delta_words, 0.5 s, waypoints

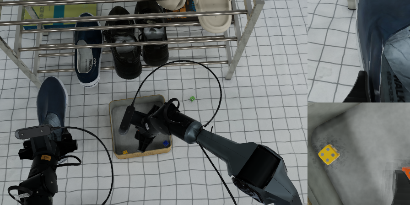R -39 985 284, -32 94 11, 31 -1 95, 28. L -279 869 243, -14 67 73, 98 1 18, 70. Camera 1013, 0 93 36, 100 0 0

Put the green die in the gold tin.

R right 42 up 70 away 27 tipaway 2 cw 8 tipleft 3 open 5 L close 18
